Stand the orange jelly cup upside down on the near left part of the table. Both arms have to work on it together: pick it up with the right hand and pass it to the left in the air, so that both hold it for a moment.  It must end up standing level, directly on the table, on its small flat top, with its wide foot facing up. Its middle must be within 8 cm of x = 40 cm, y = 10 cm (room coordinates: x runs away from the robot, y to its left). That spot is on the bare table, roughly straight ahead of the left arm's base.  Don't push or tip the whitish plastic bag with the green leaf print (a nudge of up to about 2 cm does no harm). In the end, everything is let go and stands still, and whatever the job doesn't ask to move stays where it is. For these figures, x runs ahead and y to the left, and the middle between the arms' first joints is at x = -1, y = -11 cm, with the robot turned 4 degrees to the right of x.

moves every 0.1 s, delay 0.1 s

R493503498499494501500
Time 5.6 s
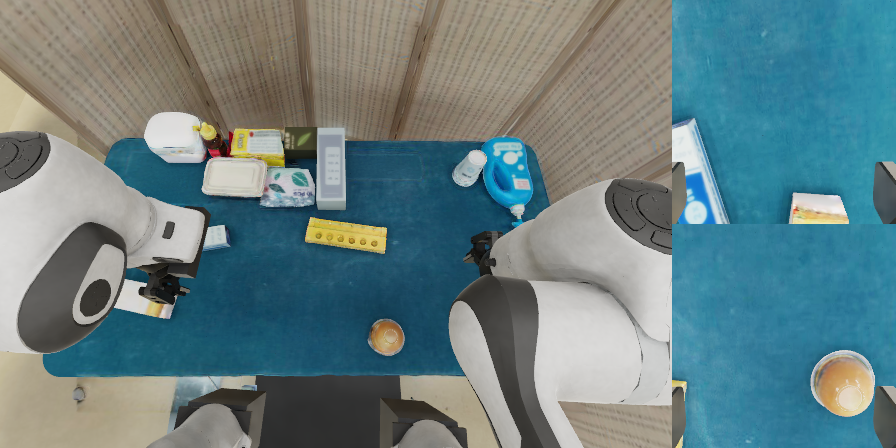C569 R561636275502600501497501400085e554552156 L438636284501600500492500400085e427551166

R486506497498488502500
R476514493498485504500
R474520492498483504500
R483516495499489503500
R486518495499490503500
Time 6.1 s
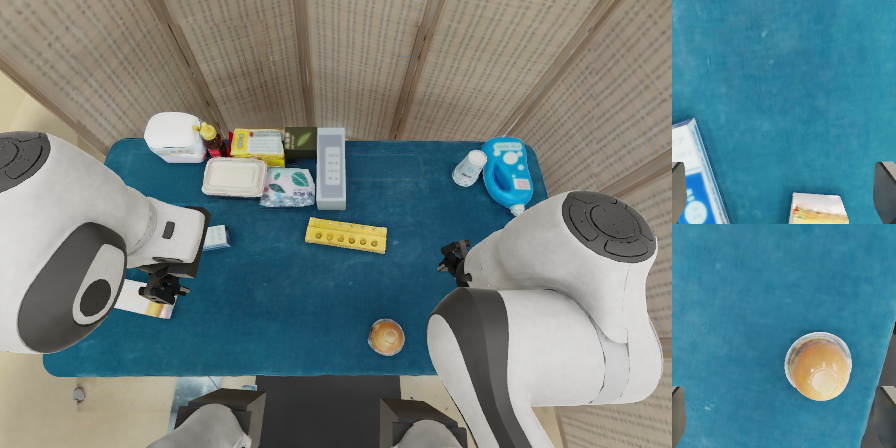C569 R551643271498600497521498402085e557552156 L438636284501600500492500400085e427551166

R485522494498486504500
R485520494498489503500
R487521496499489502500
R488523494499485503500
R490522494498490503500
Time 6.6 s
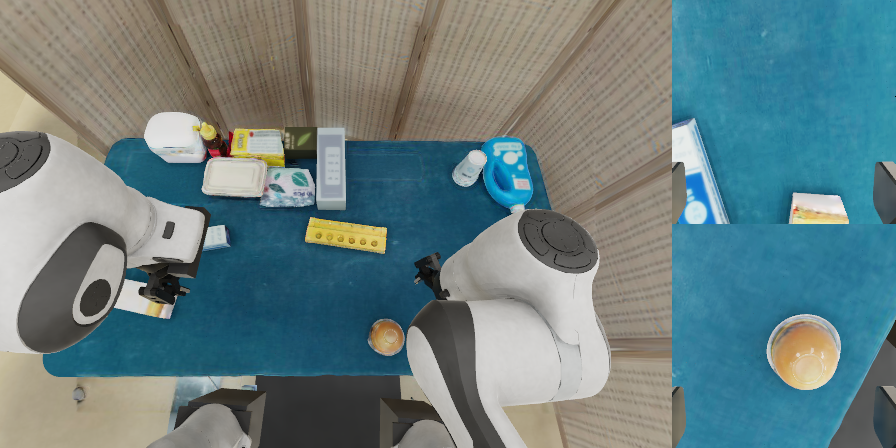C569 R544653268494600493545496411085e560550160 L438636284501600500492500400085e427551166

R491524495498490503500
R491523495498485503500
R490522494499489503500
R491524495499490503500
R492525493499485504500
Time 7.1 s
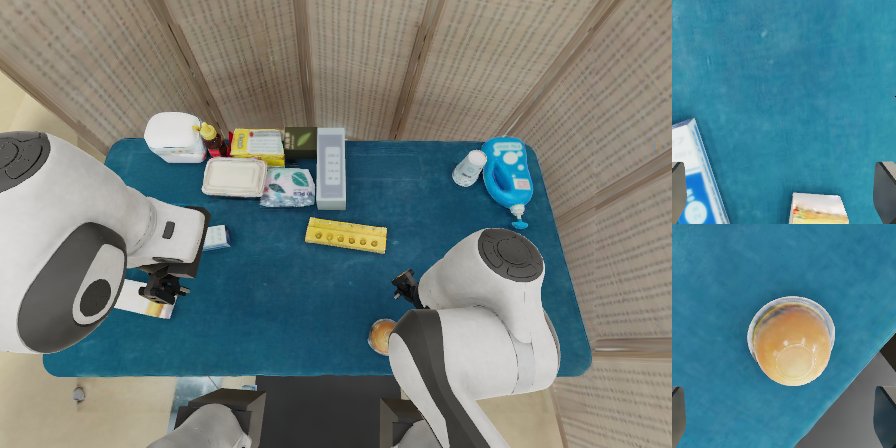C569 R540664265492599489562496422085e562548167 L438636284501600500492500400085e427551166

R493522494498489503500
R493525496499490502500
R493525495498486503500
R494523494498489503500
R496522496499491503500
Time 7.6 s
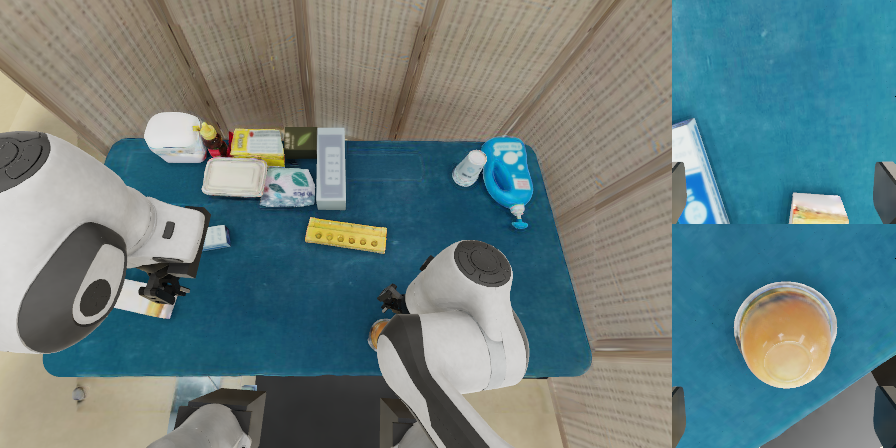C569 R537678260491598482578496438085e563545177 L438636284501600500492500400085e427551166

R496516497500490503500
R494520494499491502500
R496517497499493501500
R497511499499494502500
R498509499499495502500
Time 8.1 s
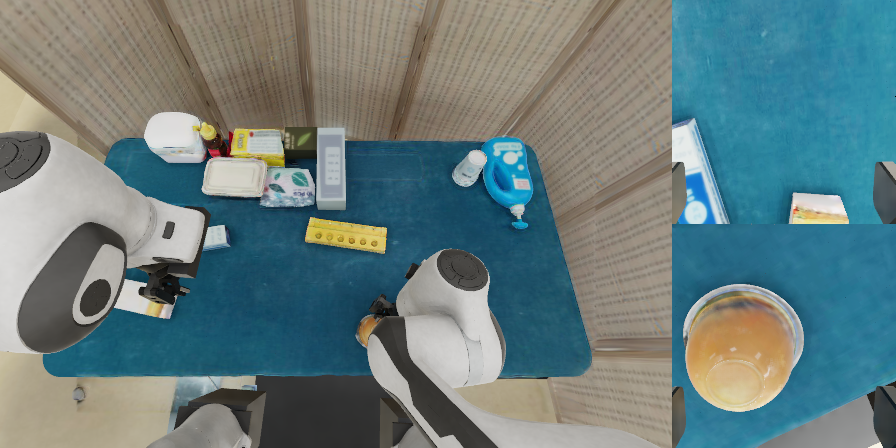C569 R535685258490597480587498451085e561544186 L438636284501600500492500400085e427551166

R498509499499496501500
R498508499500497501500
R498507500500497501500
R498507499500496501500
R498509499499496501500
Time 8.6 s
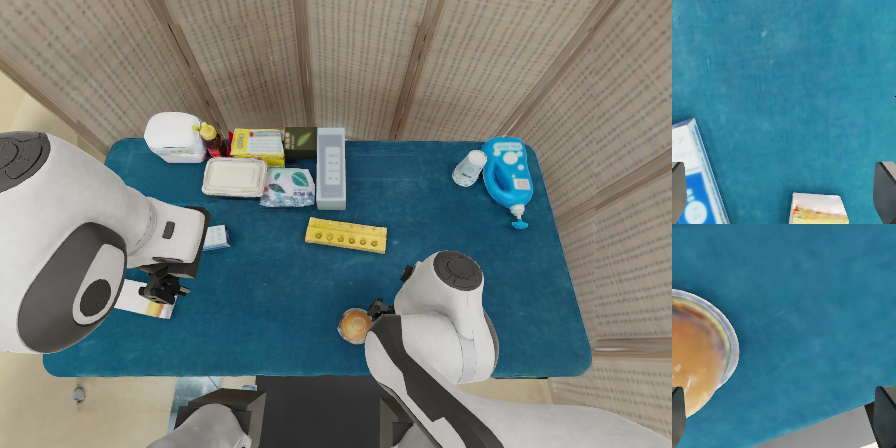C569 R535689257491597478590499457085e560544191 L438636284501600500492500400085e427551166

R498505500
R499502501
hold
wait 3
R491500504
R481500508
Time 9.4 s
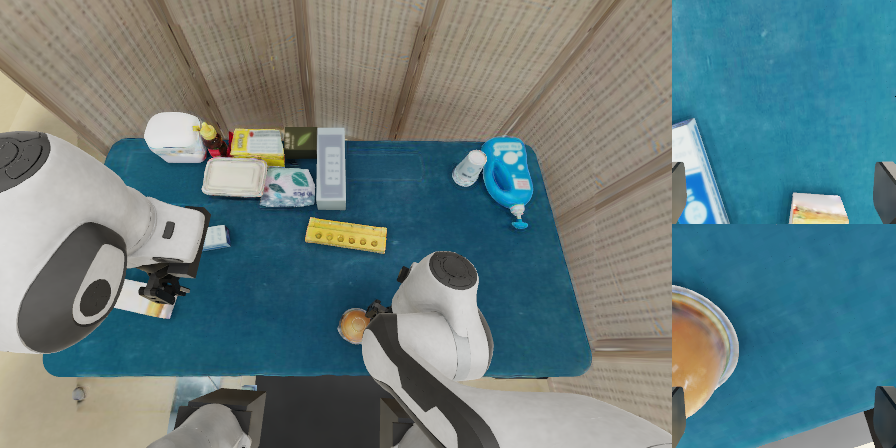C569 R533690258490597478591500458085e558544195 L438636284501600500492500400085e427551166

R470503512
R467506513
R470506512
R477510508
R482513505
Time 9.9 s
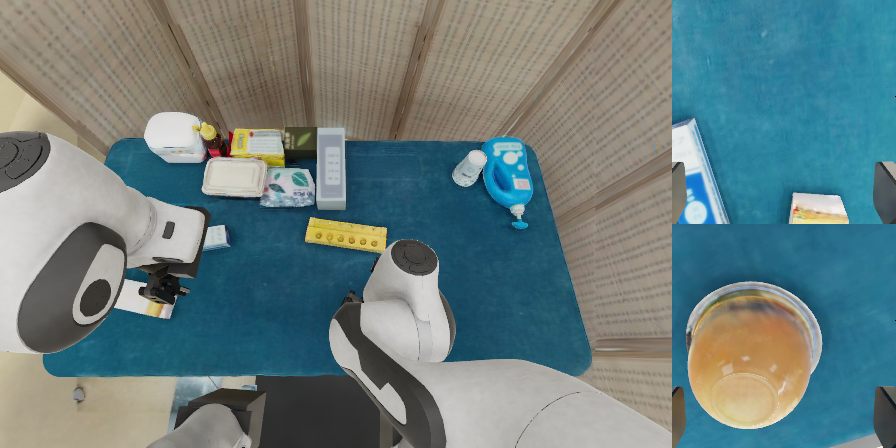C569 R519692263490597478591500459085e551545204 L438636284501600500492500400085e427551166

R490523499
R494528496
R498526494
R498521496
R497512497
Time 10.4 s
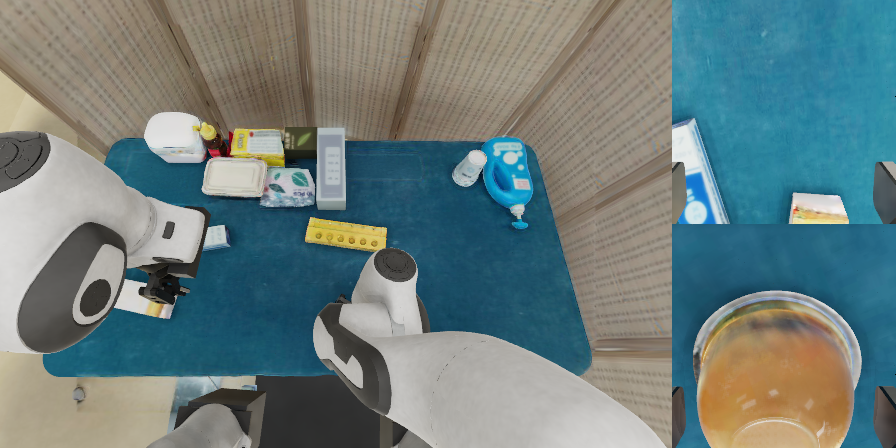C569 R516704261490597477591500458085e544548214 L438636284501600500492500400085e427551166

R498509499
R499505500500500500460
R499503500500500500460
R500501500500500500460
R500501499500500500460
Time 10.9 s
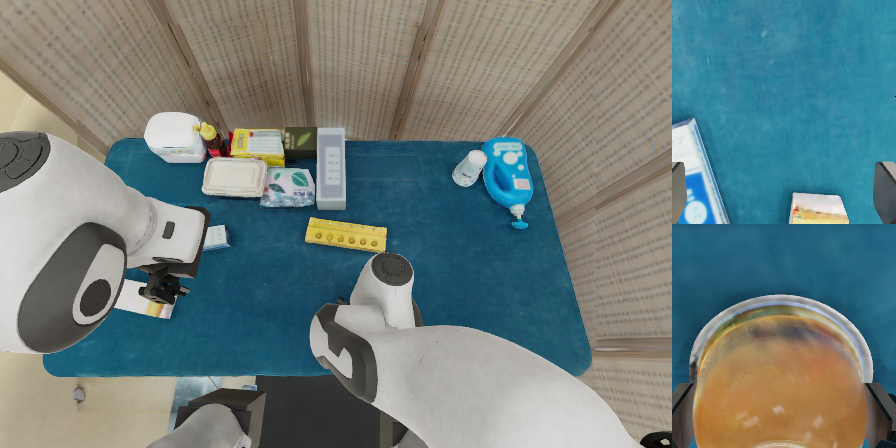C569 R515706261490597478591500458068e542549216 L438636284501600500492500400085e427551166

R500502499500500500460
R500501499500500500460
R498495501502499505460
R497489502503498511490
R495477505505498516490
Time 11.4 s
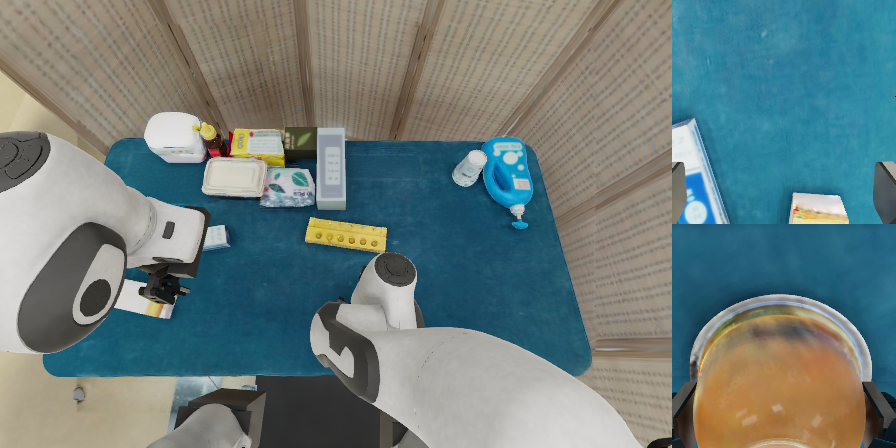C569 R514704262484597480591507460068e544548213 L438636284501600500492500400085e427551166

R494468507505497518490
R490464509505497517490 L502500502500500497500
R489465509504498517490 L505501503499501494500
R493479506503498511490 L504501503499501494500
R491478508503498511490 L507502506499501493500
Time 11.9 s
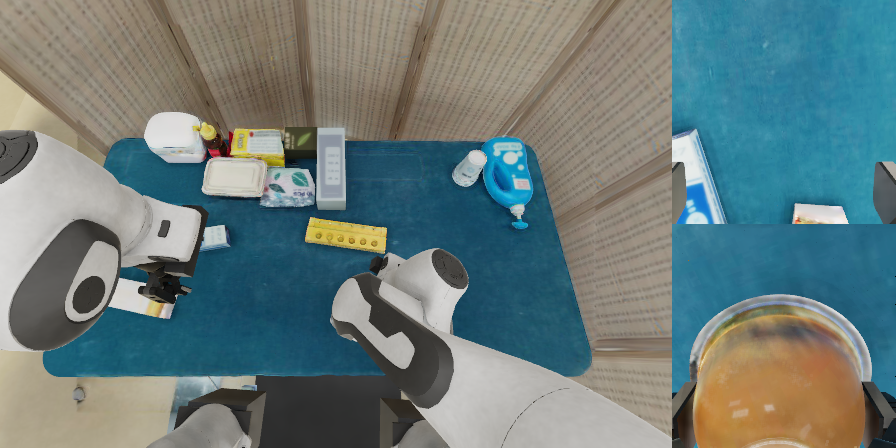C569 R510688266458590487587536465068e553544201 L439636285506600499491500400085e426551167

R488475511504498513490 L512501508499501491500
R488476510503499512490 L510501507499501492500
R489478510503498512490 L509502508499501493500
R485478511504497513490 L513501509499501491500
R485479513503499512490 L511502508499501493500
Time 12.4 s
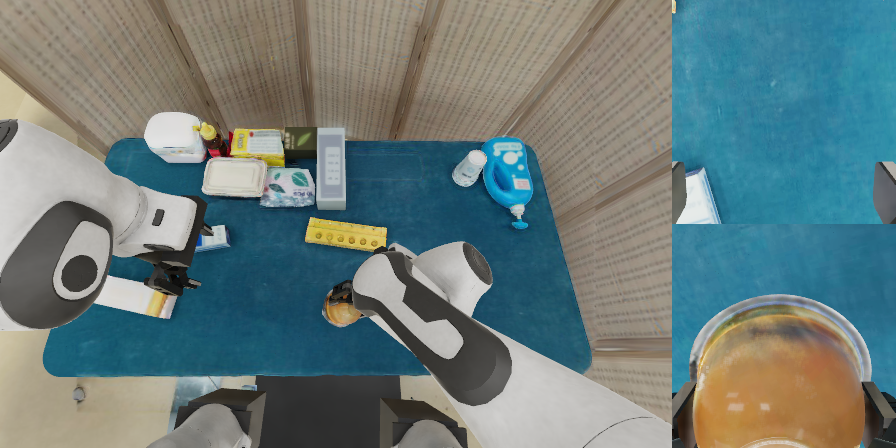C569 R504677272440579490578555471068e557544197 L444636288520598498490500401085e424549172

R486480513503499511490 L510502509499501493500
R482481512504497513490 L513501509499501491500
R484481513504498512490 L510501508499501492500
R485485514503498511490 L509503509499501493500
R480484514504497513490 L513501510499501492500
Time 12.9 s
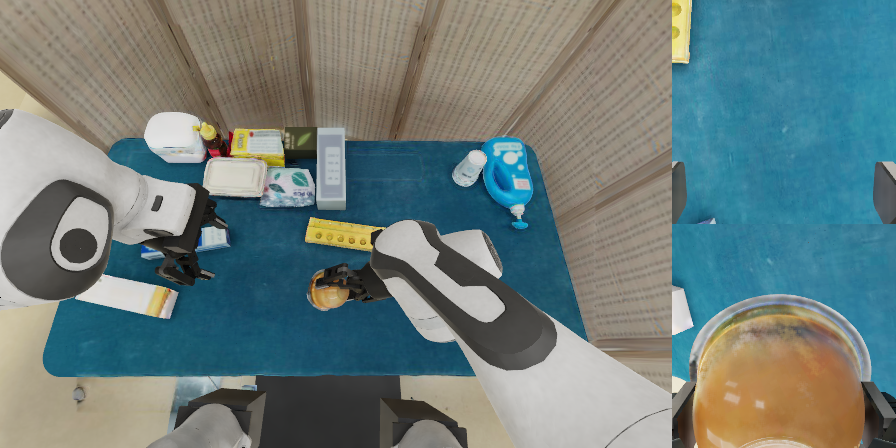C569 R497668278426567493567571478068e557544199 L449637292532595496488500401085e423547178

R481485515503498511490 L510501508499501493500
R483488516503499511490 L510502509499501493500
R478486515504498513490 L513501509499501491500
R481487515503498512490 L510501508499501492500
R482491516503498510490 L509502509499501493500
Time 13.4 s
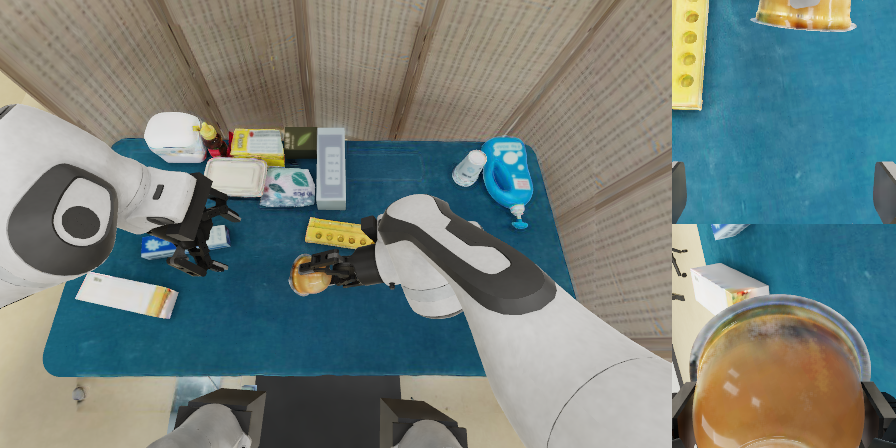C569 R486660286413549494550585485068e554545206 L455638296545589493486499401085e422546185

R476488516504498514490 L512500509499501491500
R479489515503499512490 L511501507499501493500
R483495514502498509490 L508503508499501494500
R484493512503498509490 L508500507499501493500
R482490513503498511490 L507501506499501493500
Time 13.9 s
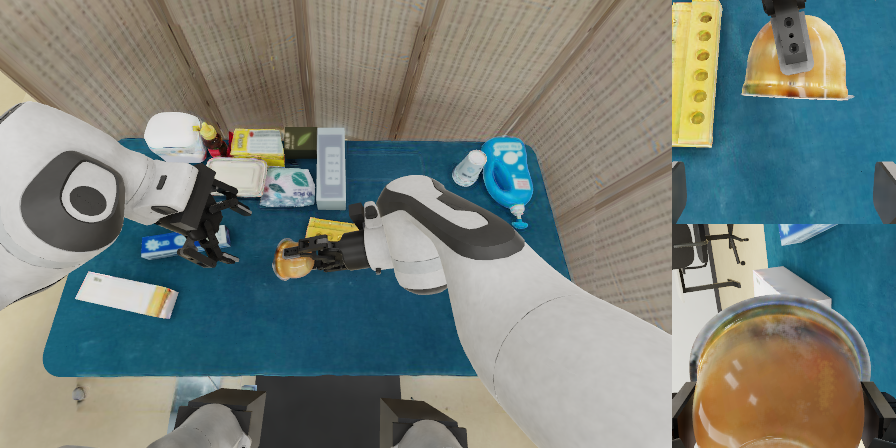C569 R476655293405532493532594492068e549548216 L460638299555583491485500401085e422545191

R487497511502499507490 L505501505499501495500
R490497508501499506490 L505499503500501496500
R492495506501499505490 L503500502499501497500
R493496506501499505490 L502501503499500497500
R493498505501499504490 L503500503
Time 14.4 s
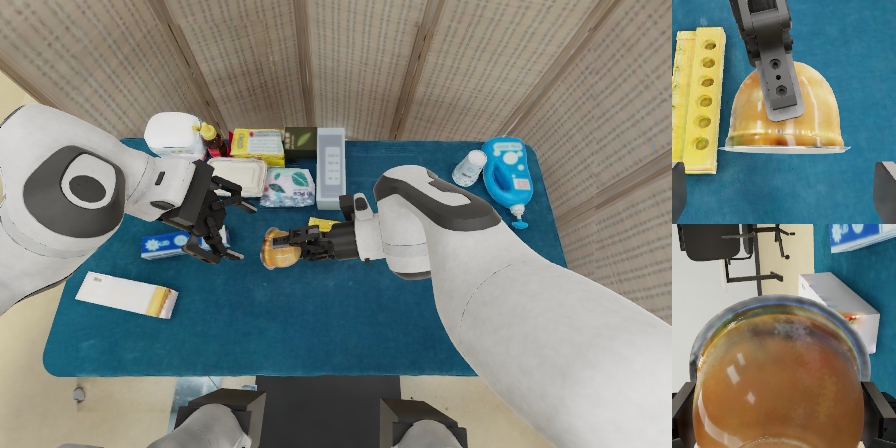C569 R471654297403523493523597495068e545550222 L461639300560579490484500401085e422544195

R493498504501499504490 L502500502500500498500
R494497504501500504490 L501500501500500498500
R495497505500500503490 L502500502500500497500
R496498503500499502490 L502501501
R497498502
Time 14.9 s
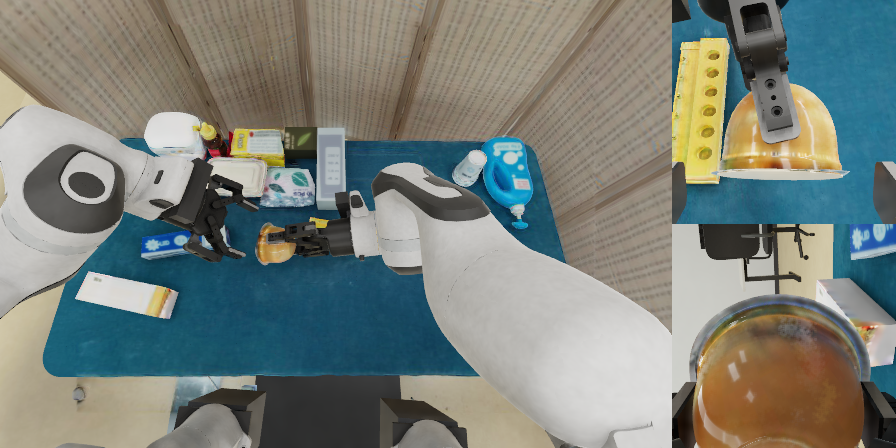C569 R468653299402518492518598497068e544552225 L462639301563577490484500401085e422544196

hold
hold
hold
L506507500
L512514499
L517520499
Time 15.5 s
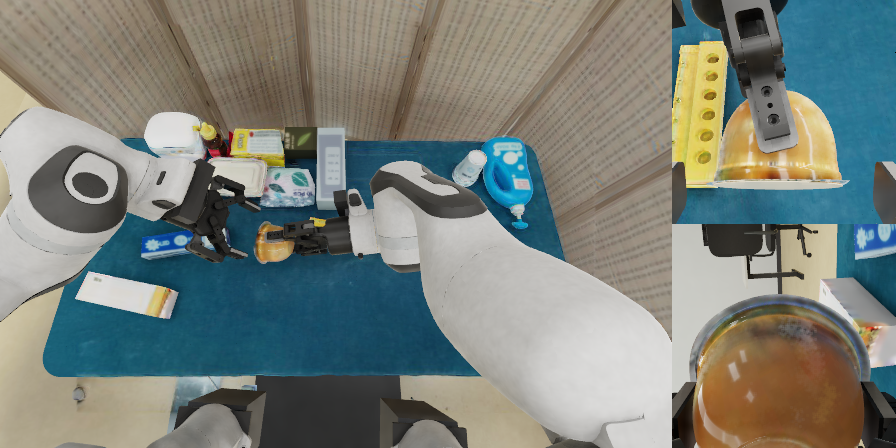C569 R468653299402517492518598497068e543552226 L464641300563577489483500401085e422544197

L517519499
L514515499500500499500
L510512499
L508510500
L507508500
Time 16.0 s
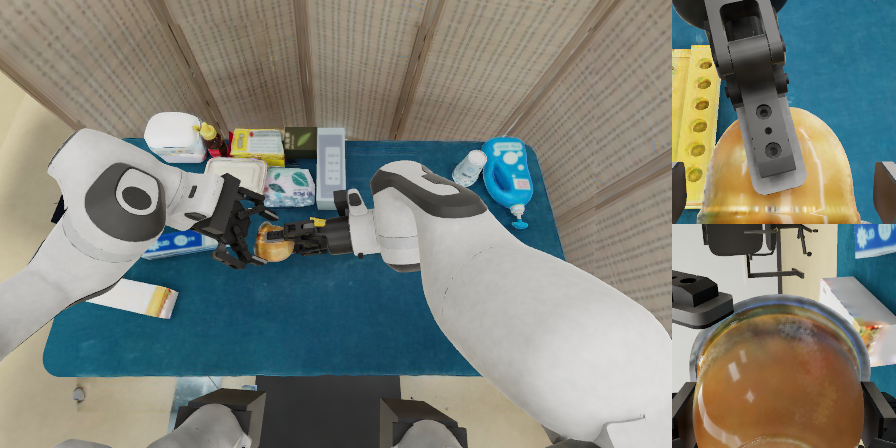C569 R468653299402517492518598497068e543552226 L471649300564576489483500401085e424544201

L506507499
L505506500
L505506500
L506506500
L505507499
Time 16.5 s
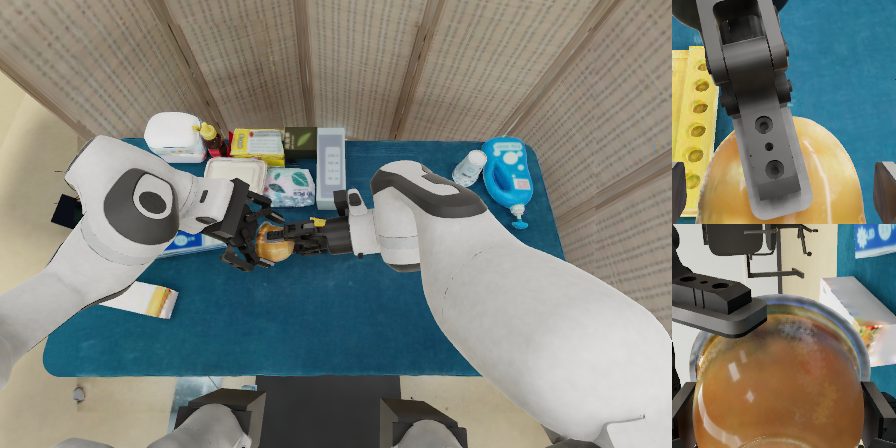C569 R468653299402517492518598497068e543552226 L473652299564576489483500401085e425544203

L502504500500500500460
L501501500500500500460
L500500501500500500460
L500500501500500500460
L501500500500500500460
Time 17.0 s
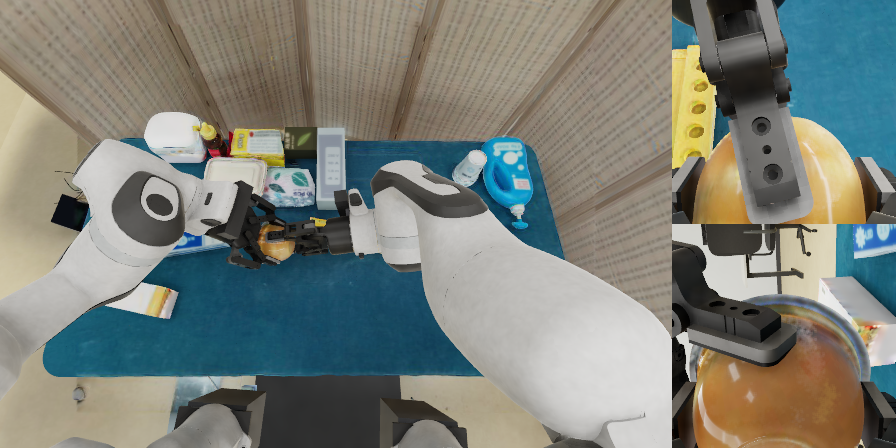C569 R468653299402518492518598497068e543552226 L474653299564576489483500401067e425544203

L501500500500500500460
L501500500500500500460
hold
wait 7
R500500500500500501518
R500500500500500501518
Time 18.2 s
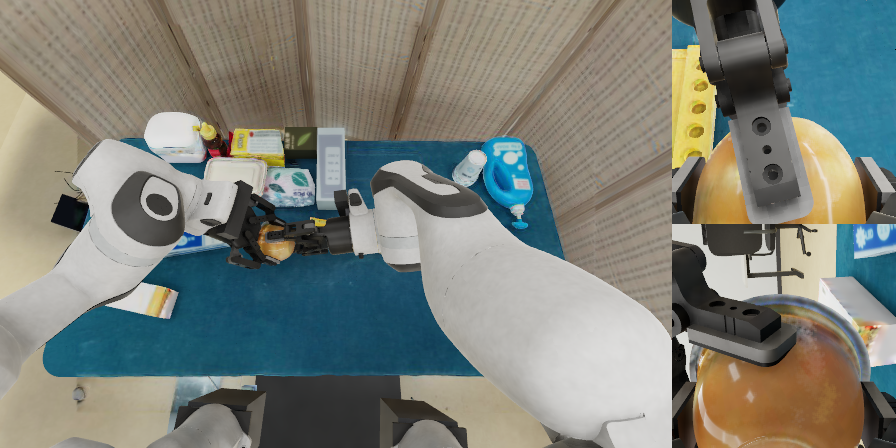C569 R468653299402517492518598497068e543552226 L474653299564576489483500401067e425544203

R501499500500500500518
R503500500500501500512
R514500501 L495500501
R525499501 L489500502
R537497501 L482501503501500504490
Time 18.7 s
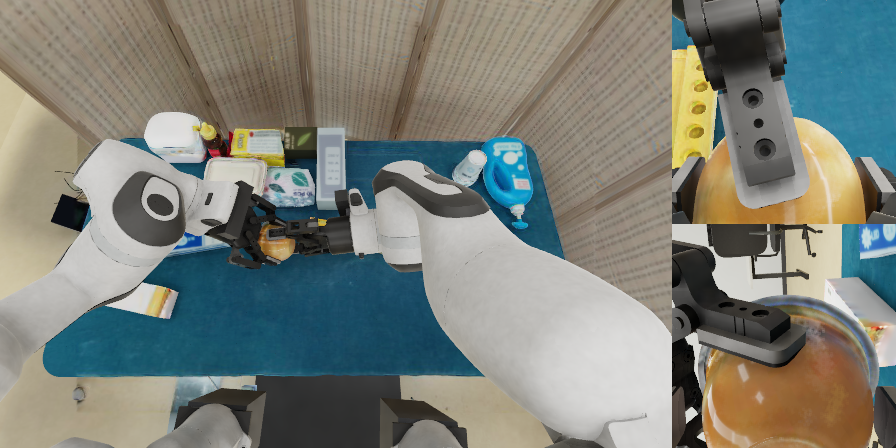C569 R471652300402516492516599496085e545552226 L473653300564576490484500401067e425544203

R540496500 L480502502502501508490
R537497499 L483501502502501510490
R536497498501499496500 L484502500502500511490
R538498498501499493500 L481504499502500513490
R537497498500500492500 L481505499503500513490
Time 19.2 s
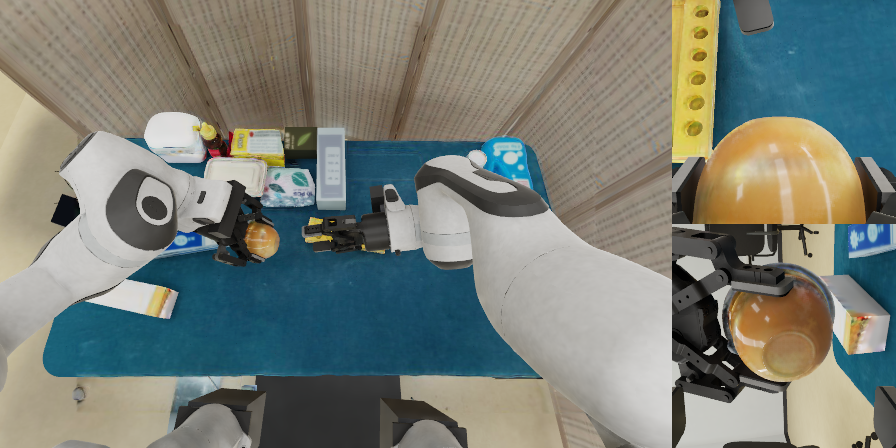C569 R489649300402520492520598498085e551550222 L464655301550586492482501402067e425544201

R537497497500501491500 L483505499503500513490
R537499495501500490500 L483507499503500513490
R537498496501500490500 L483508499502501513490
R538497496500500491500 L484509499502500513490
R538500495500500490500 L484510499503500514490
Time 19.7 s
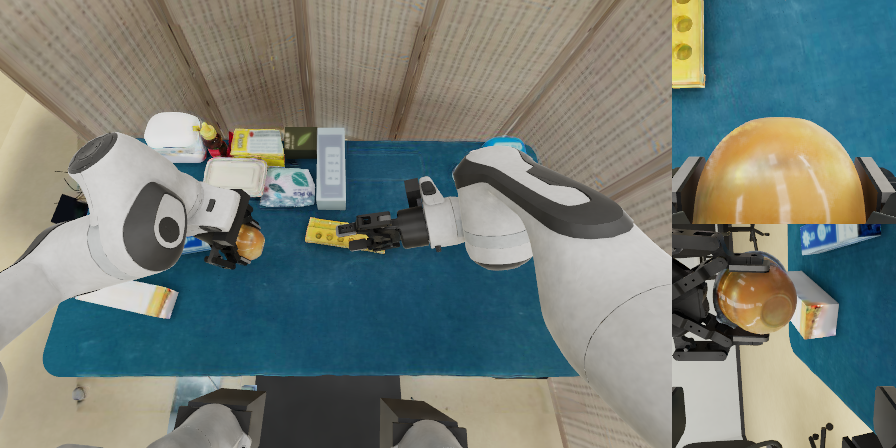C569 R507646299406534492534594498085e557547213 L456659301529596496481501402067e426544198

R537499495501500490500 L486511498503500513490
R537497494501500490500 L486511498503500513490
R537498493501500490500 L485511499503500514490
R537499494501500491500 L487512499503500514490
R537499494501501490500 L488515499503500514490
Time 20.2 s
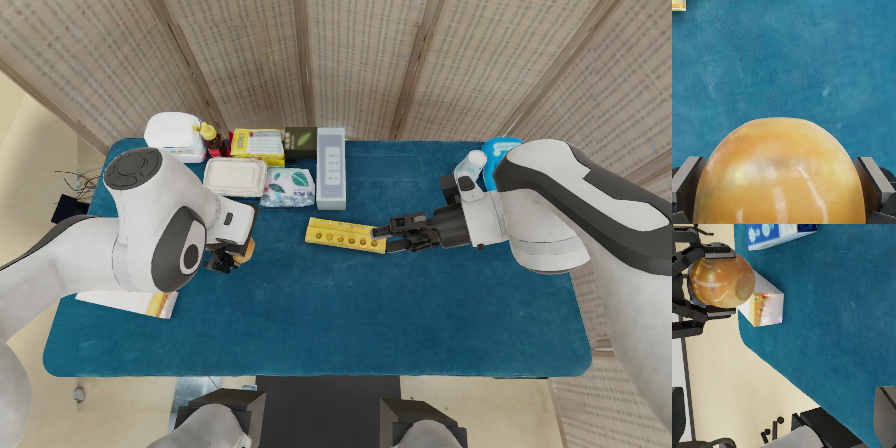C569 R525644297413549493549587500085e561545205 L449665300506600500480502402067e429544199

R538499494500500489500 L487516500504500515490
R531498494500500491500 L489514500503500513490
R525499495500500492500 L490515499503501514490
R521502495501500490500 L488519500504501517490
R514501497501500493500 L488524499505500520490
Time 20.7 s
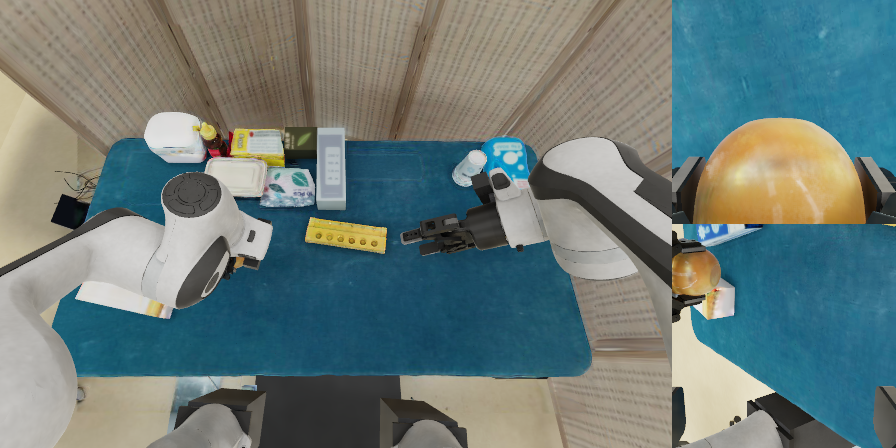C569 R538643295422562493562578501085e563544198 L444674299480598506478502402067e433544204

R506500498 L491525499505500520490
R503505498 L491522501505500520490
R503505500 L491521502505501520490
R503502500 L493522503505501519490
R503502500 L493523503505500519490
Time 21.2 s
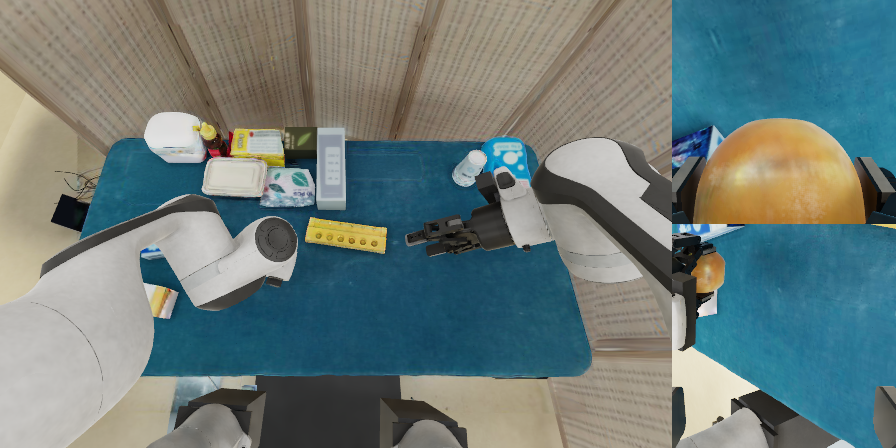C569 R539642295423563493563577501085e564544197 L440687298449585513476501403067e438547219

R503502500 L494523503505500520490
R503503500 L497521503505501518490
R503503500 L499512503504501511490
R503502499 L497508503503500509490
R503502499 L495506504503500510490
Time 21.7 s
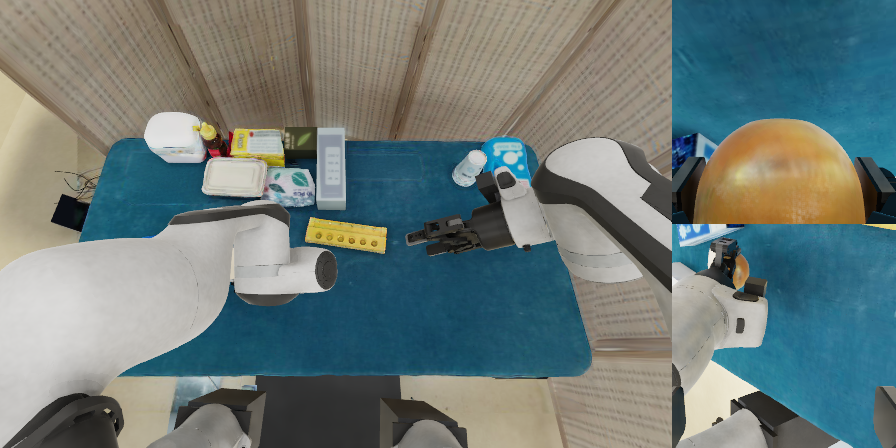C569 R539642295423563493563577501085e564544197 L439696298430569518476501403067e443553237

R503502499 L499511503502501510490
R502502499 L501511502502501507490
R502502499 L497503504502500506490
R502502499 L496502504503500507490
L499505502503501508490
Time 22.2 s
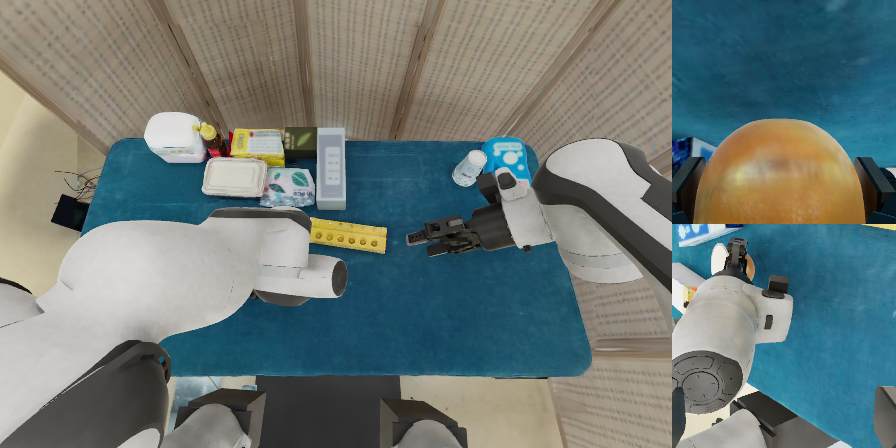C569 R540643295423564494564577501085e564544197 L438700298421558520476500403067e447559245

L500507502502501509490
L499504503502500507490
L498500505502500504490
L498498503
L498497501
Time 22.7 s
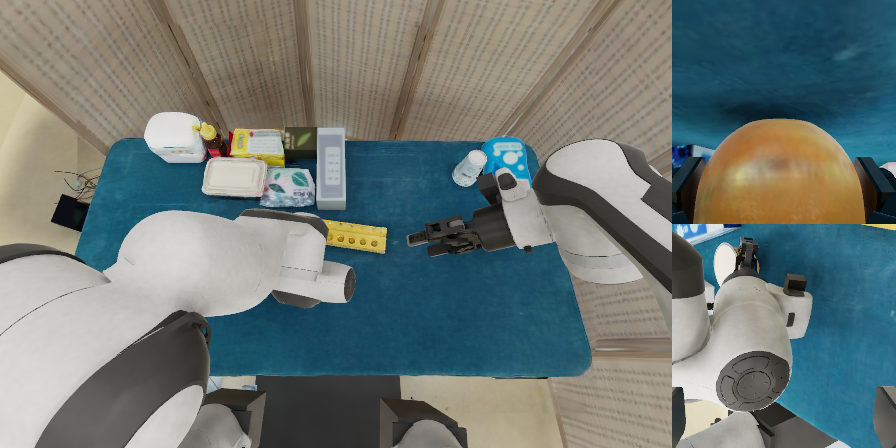C569 R540643294423564494564577501085e564544196 L438703298416550521475500403067e450563250

L498497501
L498497502
L498497502
L498497502
L498497502
L498497502
L499498501
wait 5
L500503500
L500506500
L500506500
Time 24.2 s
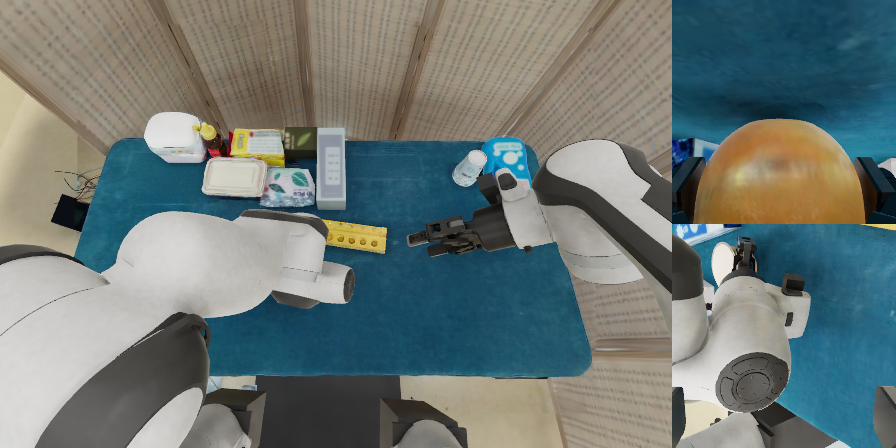C569 R540643294423564494564577501085e564544196 L438703298416550522474500403067e450564250

L501506501
L501505501
L501507501
L500509500
L500500500
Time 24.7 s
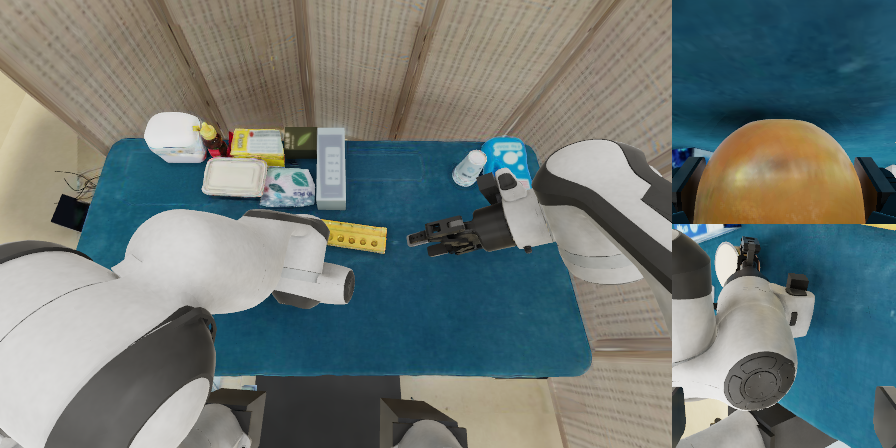C569 R540643294423564494564577501085e564544196 L438704298416549523474500403067e451565251

L500500500500500500490
hold
hold
L500501499500500500519
L500501499500500500519
